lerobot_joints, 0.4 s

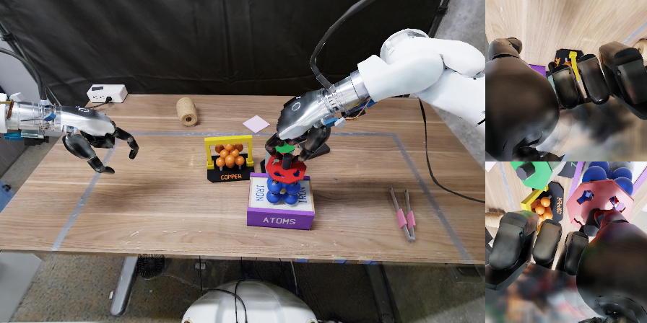R joints -20 -51 -34 -108 -19 54 56, 434 -73 207, 0 2 -100, -40 -92 -2, 17, tips -19 -147 238, -19 -175 239, -3 -138 146, 20 -138 142, 36 -148 131. L joints 41 67 13 -73 5 -66 -41, 442 325 187, -19 -28 -94, 83 -56 0, 47, tips -33 139 231, -33 194 232, -6 148 137, 11 154 131, 27 162 117. Camera 30 23 631, 68 1 -73, 1 -100 -1
{"right_j1.pos": -20.0, "right_j2.pos": -51.4, "right_j3.pos": -33.6, "right_j4.pos": -108.5, "right_j5.pos": -19.1, "right_j6.pos": 53.9, "right_j7.pos": 56.1, "right_grip.pos": 18, "right_thumb_x.pos": -18.8, "right_thumb_y.pos": -146.9, "right_thumb_z.pos": 238.1, "right_index_x.pos": -18.8, "right_index_y.pos": -175.2, "right_index_z.pos": 239.4, "right_middle_x.pos": -3.1, "right_middle_y.pos": -138.5, "right_middle_z.pos": 145.8, "right_ring_x.pos": 20.1, "right_ring_y.pos": -137.6, "right_ring_z.pos": 141.8, "right_little_x.pos": 36.1, "right_little_y.pos": -147.8, "right_little_z.pos": 130.5, "left_j1.pos": 40.7, "left_j2.pos": 67.3, "left_j3.pos": 13.3, "left_j4.pos": -72.7, "left_j5.pos": 4.7, "left_j6.pos": -66.2, "left_j7.pos": -41.4, "left_grip.pos": 49, "left_thumb_x.pos": -33.5, "left_thumb_y.pos": 138.7, "left_thumb_z.pos": 231.3, "left_index_x.pos": -33.3, "left_index_y.pos": 194.4, "left_index_z.pos": 231.7, "left_middle_x.pos": -6.1, "left_middle_y.pos": 148.2, "left_middle_z.pos": 136.7, "left_ring_x.pos": 10.7, "left_ring_y.pos": 154.3, "left_ring_z.pos": 130.6, "left_little_x.pos": 27.2, "left_little_y.pos": 162.1, "left_little_z.pos": 117.4}

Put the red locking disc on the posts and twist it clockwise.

{"right_j1.pos": -20.6, "right_j2.pos": -51.4, "right_j3.pos": -33.2, "right_j4.pos": -109.1, "right_j5.pos": -20.1, "right_j6.pos": 53.7, "right_j7.pos": 55.3, "right_grip.pos": 0, "right_thumb_x.pos": -19.1, "right_thumb_y.pos": -146.4, "right_thumb_z.pos": 238.3, "right_index_x.pos": -18.7, "right_index_y.pos": -174.9, "right_index_z.pos": 239.3, "right_middle_x.pos": -3.0, "right_middle_y.pos": -138.4, "right_middle_z.pos": 145.9, "right_ring_x.pos": 20.1, "right_ring_y.pos": -137.6, "right_ring_z.pos": 141.8, "right_little_x.pos": 36.1, "right_little_y.pos": -147.8, "right_little_z.pos": 130.5, "left_j1.pos": 40.7, "left_j2.pos": 67.3, "left_j3.pos": 13.3, "left_j4.pos": -72.7, "left_j5.pos": 4.7, "left_j6.pos": -66.2, "left_j7.pos": -41.4, "left_grip.pos": 52, "left_thumb_x.pos": -33.2, "left_thumb_y.pos": 139.4, "left_thumb_z.pos": 231.2, "left_index_x.pos": -33.1, "left_index_y.pos": 193.8, "left_index_z.pos": 231.5, "left_middle_x.pos": -6.0, "left_middle_y.pos": 148.2, "left_middle_z.pos": 136.8, "left_ring_x.pos": 10.7, "left_ring_y.pos": 154.4, "left_ring_z.pos": 130.5, "left_little_x.pos": 27.2, "left_little_y.pos": 162.1, "left_little_z.pos": 117.4}
